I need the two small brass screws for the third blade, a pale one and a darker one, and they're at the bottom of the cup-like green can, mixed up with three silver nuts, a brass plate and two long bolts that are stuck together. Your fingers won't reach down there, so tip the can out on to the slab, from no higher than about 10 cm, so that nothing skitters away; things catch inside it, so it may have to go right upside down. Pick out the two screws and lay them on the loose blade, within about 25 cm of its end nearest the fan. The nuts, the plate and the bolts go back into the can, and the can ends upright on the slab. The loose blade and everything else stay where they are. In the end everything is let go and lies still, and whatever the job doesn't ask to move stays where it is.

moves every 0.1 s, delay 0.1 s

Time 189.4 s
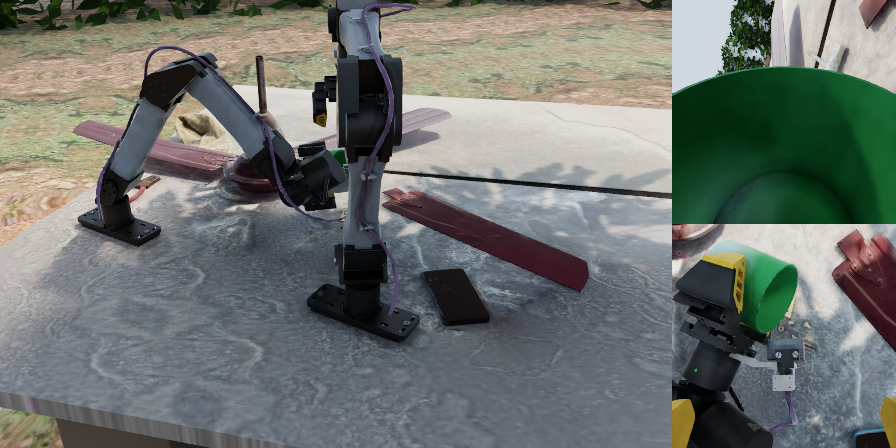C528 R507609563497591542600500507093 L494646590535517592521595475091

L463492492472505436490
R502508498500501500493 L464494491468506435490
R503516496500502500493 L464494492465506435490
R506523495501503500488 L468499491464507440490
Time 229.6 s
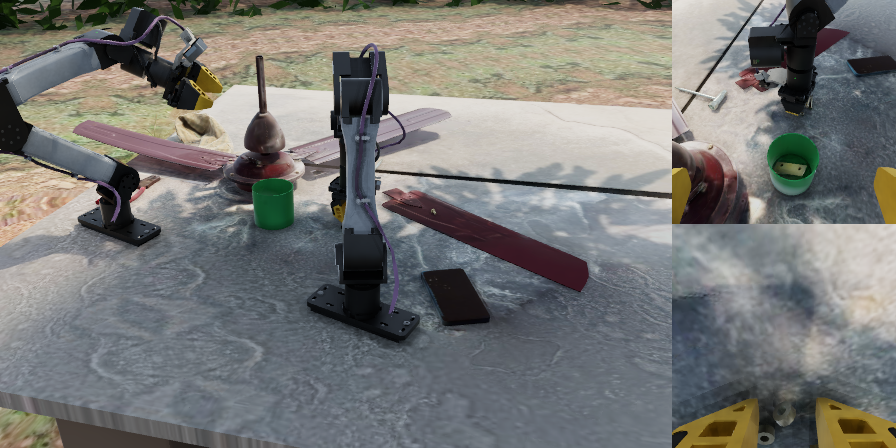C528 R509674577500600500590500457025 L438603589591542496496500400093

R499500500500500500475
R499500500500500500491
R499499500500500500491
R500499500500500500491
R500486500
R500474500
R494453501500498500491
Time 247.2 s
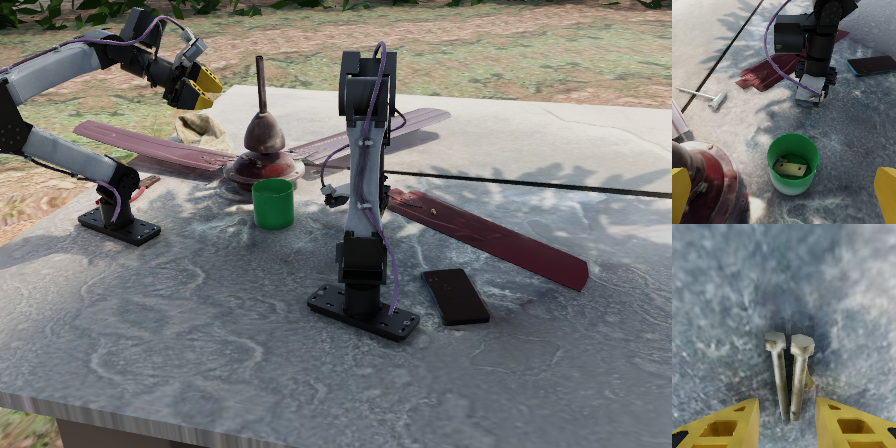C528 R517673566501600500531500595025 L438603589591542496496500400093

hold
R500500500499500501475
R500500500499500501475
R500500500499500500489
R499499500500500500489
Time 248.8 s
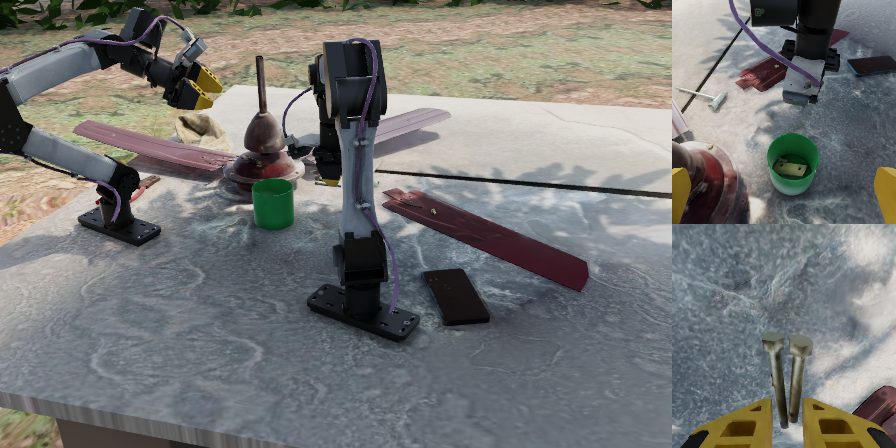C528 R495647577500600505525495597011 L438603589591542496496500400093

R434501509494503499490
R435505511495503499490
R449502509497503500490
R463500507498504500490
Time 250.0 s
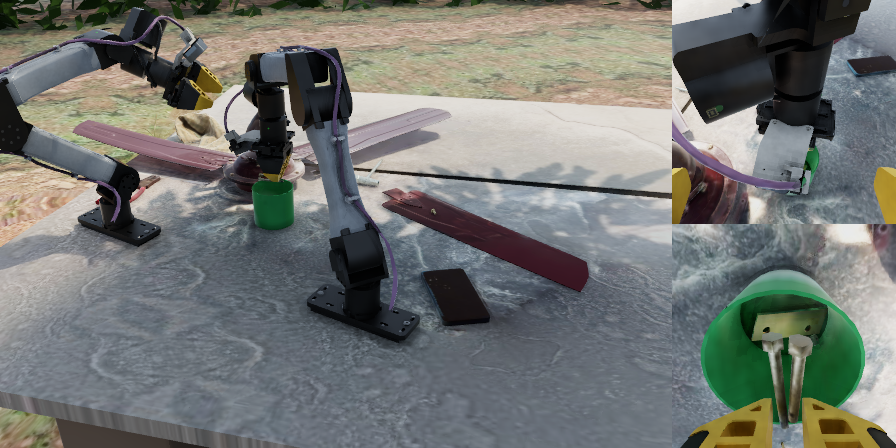C528 R466649583501600499526501597011 L438603589591542496496500400093

R498495499
R499495501
R499496501
R499497500
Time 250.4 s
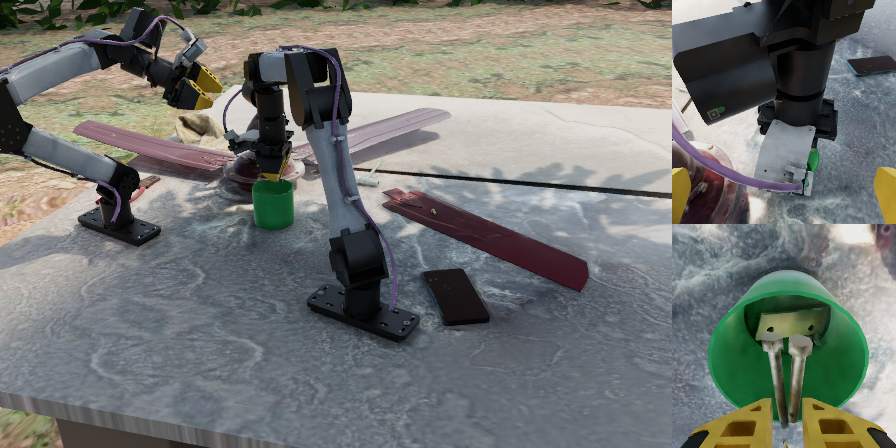C528 R466648583501600499526501597011 L438603589591542496496500400093

R500498500
hold
R500498500
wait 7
R499505500
R499513500
R499519500
R498523501
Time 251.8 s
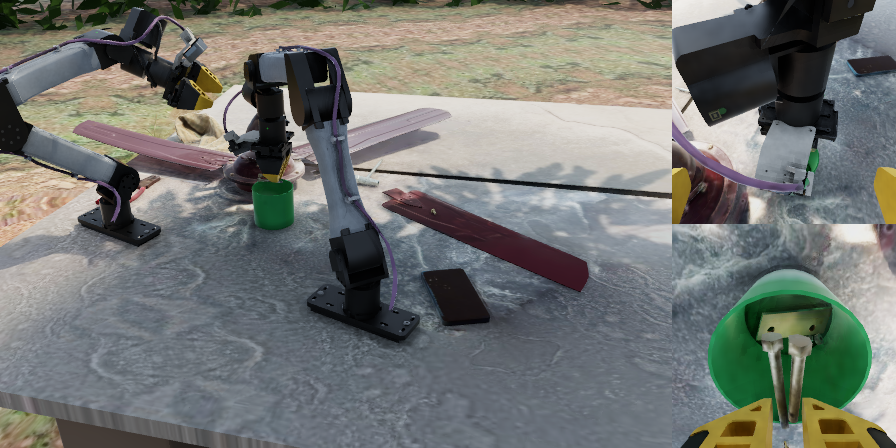C528 R466650582502600498526502597011 L438603589591542496496500400093

R497522504
R496521506503500502490
R496515507503500502490
R496510507503500502490
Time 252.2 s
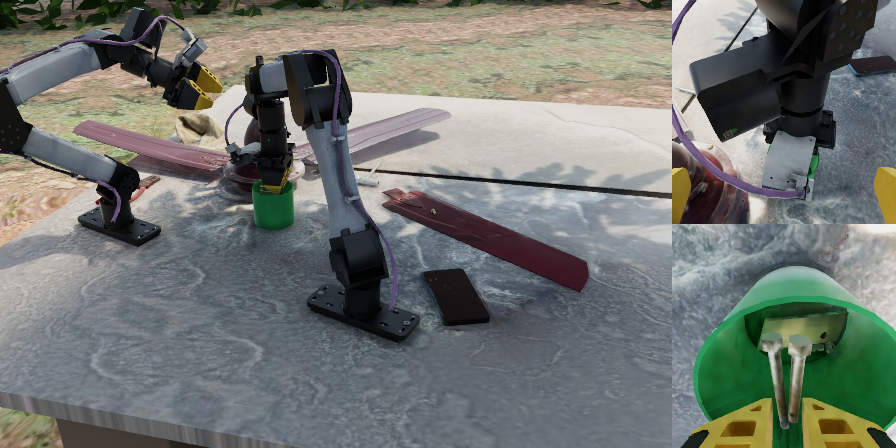C528 R466656581502600497526503596011 L438603589591542496496500400093

R496507506
R497507504
R498506502
R498506502
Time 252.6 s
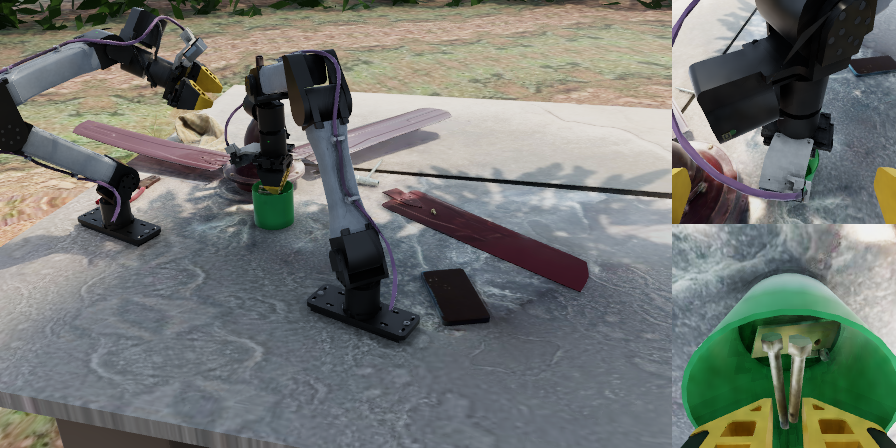C528 R466656583501600499526501597011 L438603589591542496496500400093

R498505502
R498503502
R499503501
R500502500
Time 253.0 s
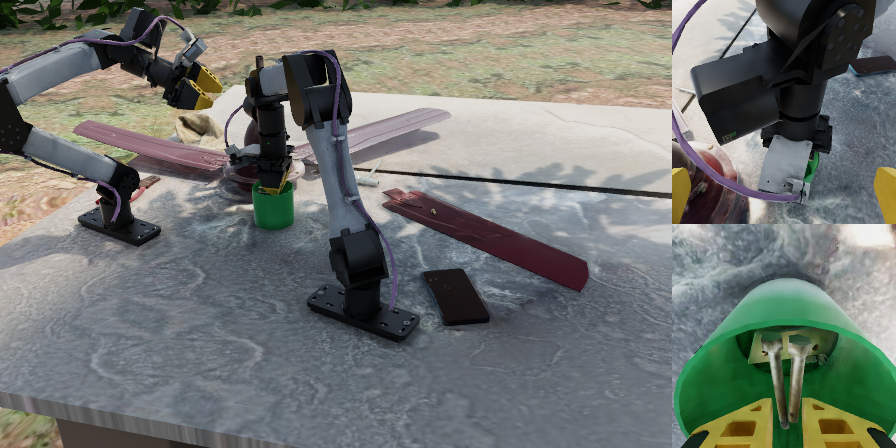C528 R465657583500600500526500597011 L438603589591542496496500400093

hold
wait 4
R500501499499500499514
R500501499499500499508
R500501499499500499506
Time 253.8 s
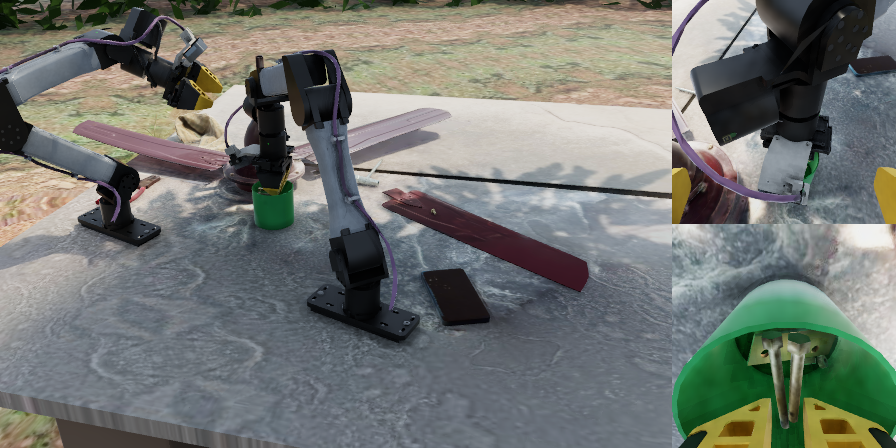C528 R465657583500600500526500597016 L438603589591542496496500400093

hold
hold
hold
hold
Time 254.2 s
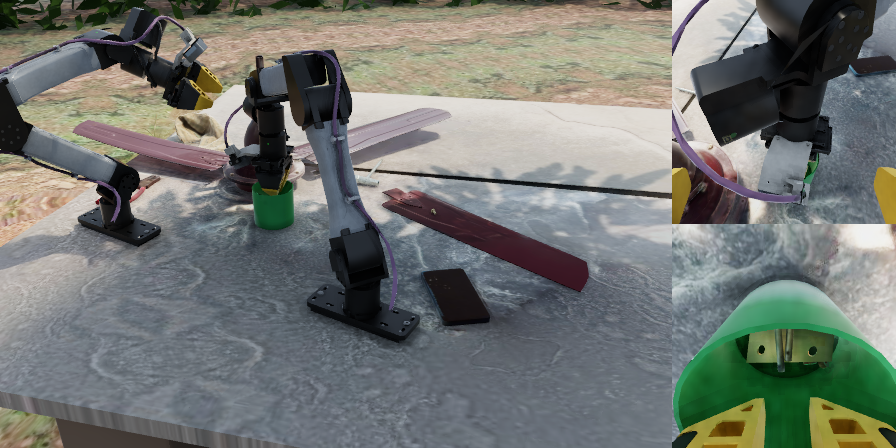C528 R465657583500600500526500597019 L438603589591542496496500400093

R501490500
R501478500
R505461499
R510451495
R536464484497499498500
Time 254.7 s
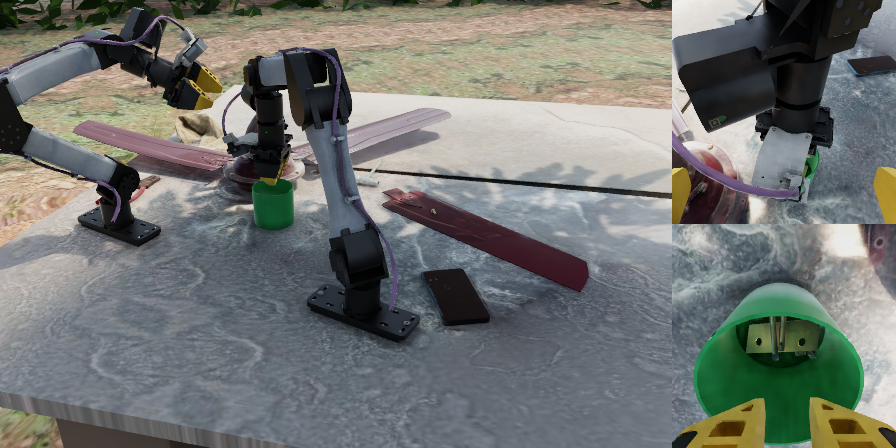C528 R464649585499600502526498597019 L438603589591542496496500400093

R561479476496498498500
R579496470496497498500
R584501474499497500500
R573512480503495501506
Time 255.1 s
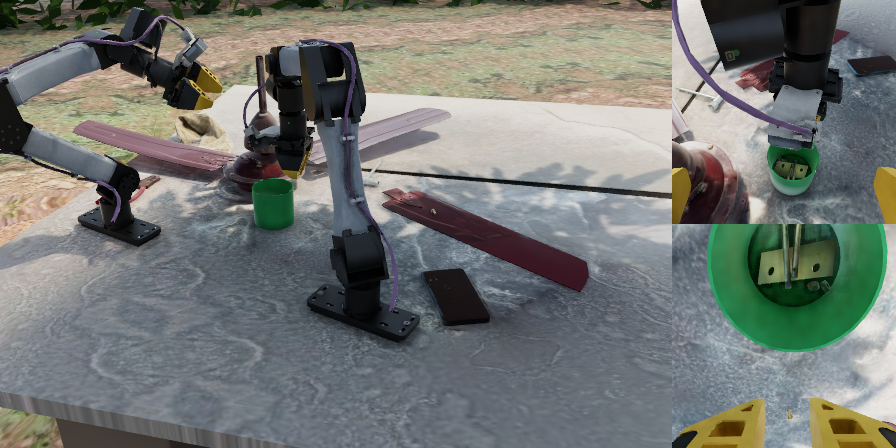C528 R485645576502600494528505596019 L438603589591542496496500400093

R563523487506493502506
R558530491507492502506
R558532495508492501500
R546531500509492501500
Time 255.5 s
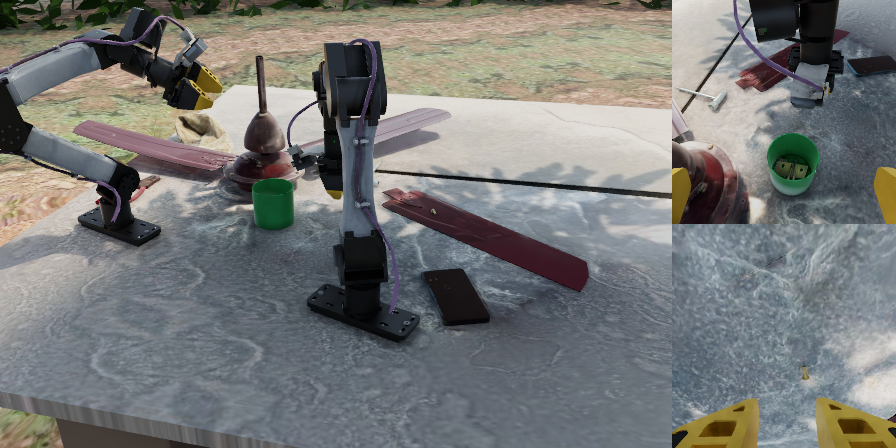C528 R503654569501600491527508596026 L438603589591542496496500400093

R534531505510493501500
R518527509510493500500
R510523511509495500500
R506514511507496500500
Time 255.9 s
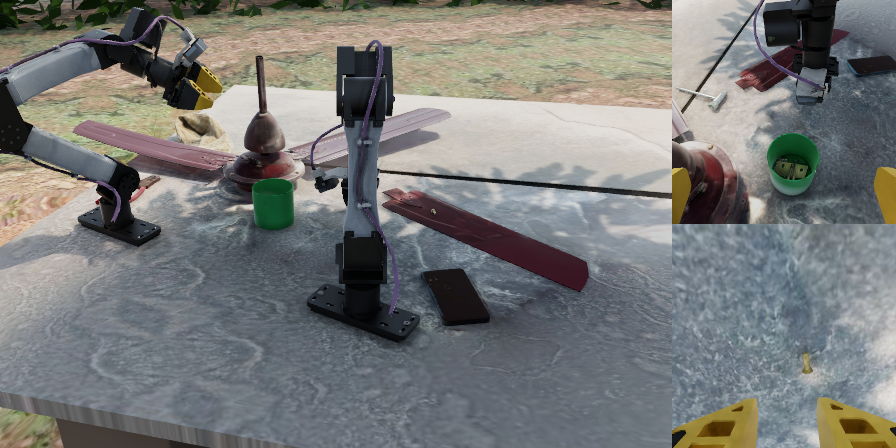C528 R512665567500600494523506597026 L438603589591542496496500400093

R506508508506498500500
R506506505503499500500
R506506501
R506505500
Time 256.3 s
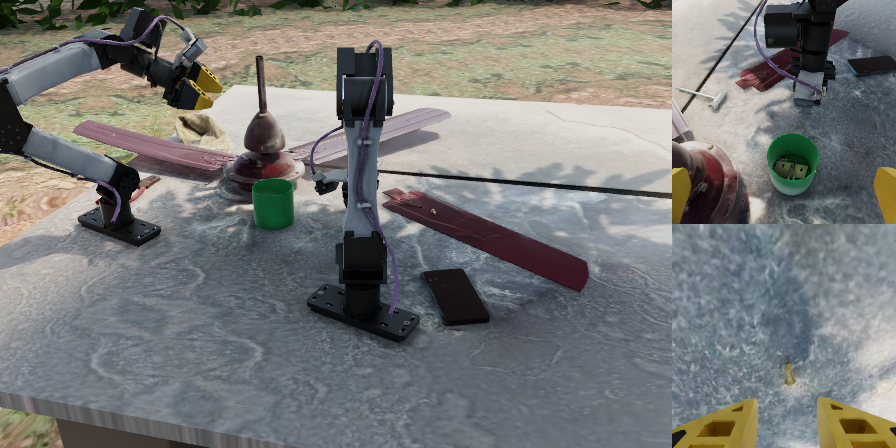C528 R512666569500600498521502598026 L438603589591542496496500400093

R506505500
R505504499
R502503499
R500502499
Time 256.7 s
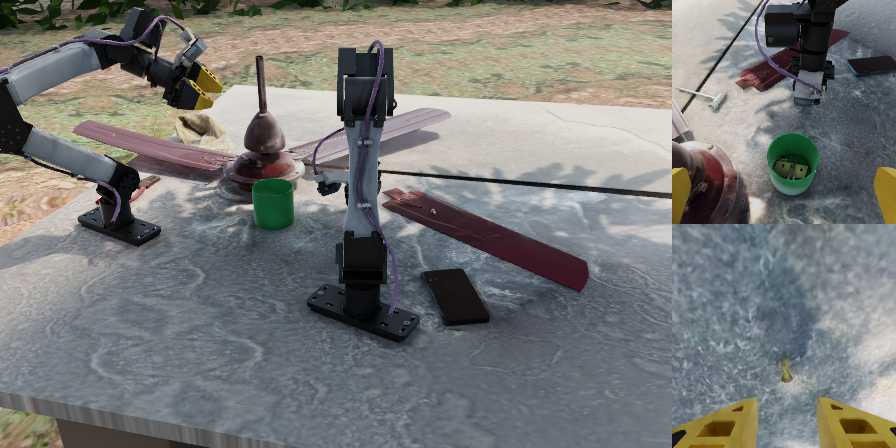C528 R513667569500600499521501598026 L438603589591542496496500400093

hold
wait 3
R500505500
R500510500
R500513500
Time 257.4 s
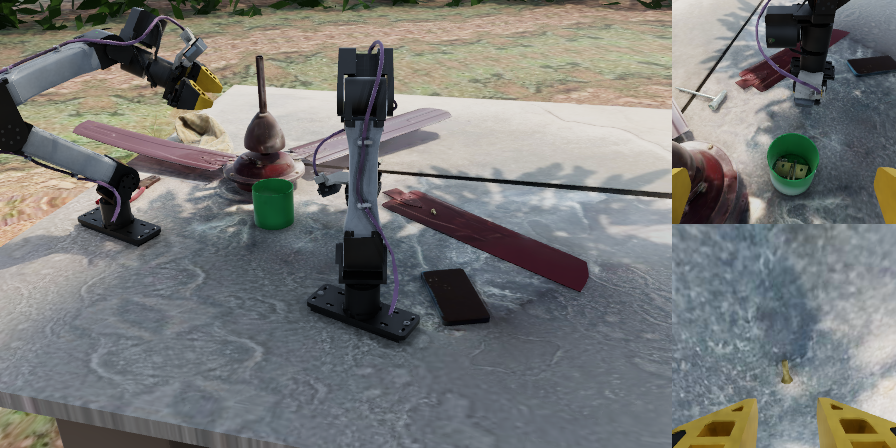C528 R514668569500600499520501598026 L438603589591542496496500400093

R500514500
R500512502
R500510503
R500508503
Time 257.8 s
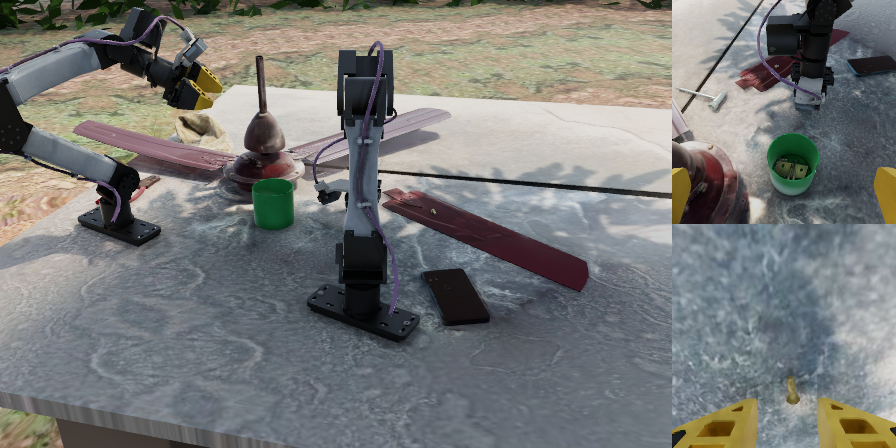C528 R514672568500600498520502598027 L438603589591542496496500400093

R500507502
R500504501
R500502501
hold
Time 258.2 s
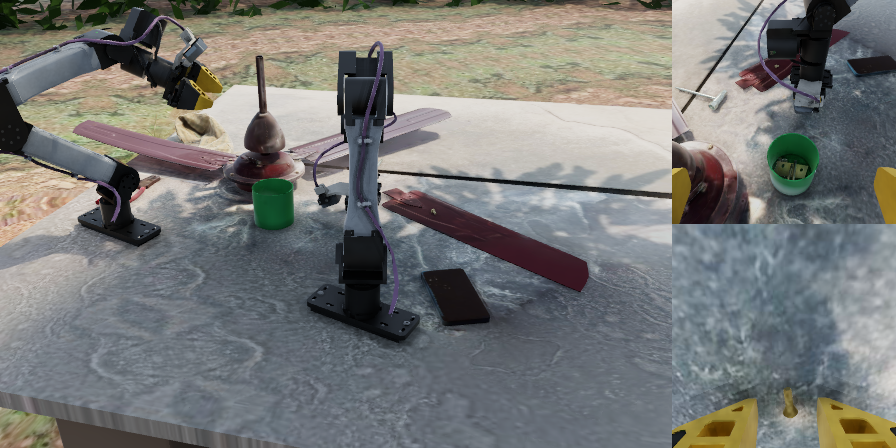C528 R514674569500600499520501598027 L438603589591542496496500400093

hold
R500501500500500500473
R500501500500500500473
R500489500500500500490
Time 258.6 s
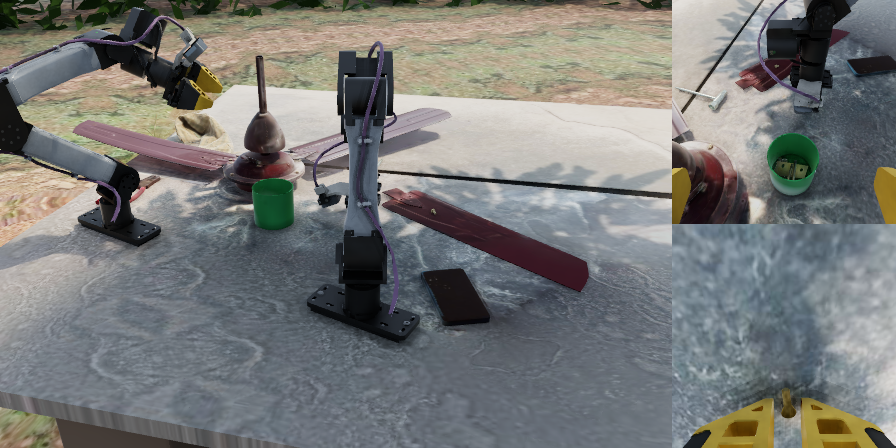C528 R514674569500600499520501598008 L438603589591542496496500400093

R500477500500500500494
R510462502500506500494
R519447506501512500494
R543449512501528499494
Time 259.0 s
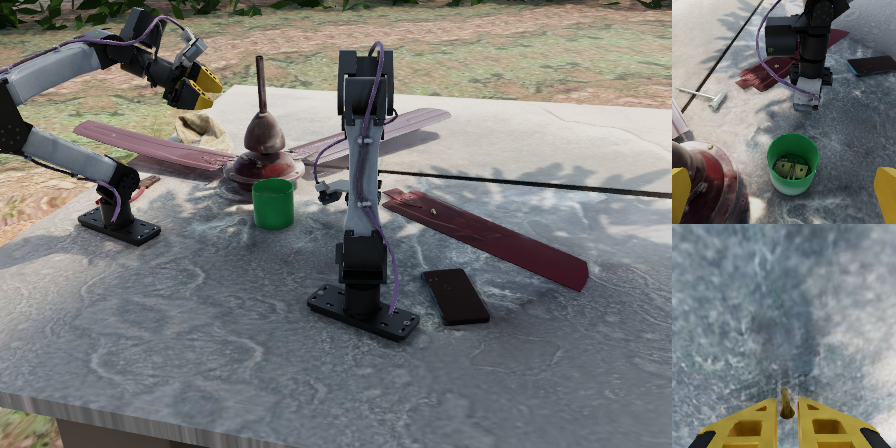C528 R515671570500600498522502598006 L438603589591542496496500400093

R560457513501540499494
R571473512499549500494
R573489510496553501494
R570503510495554503494
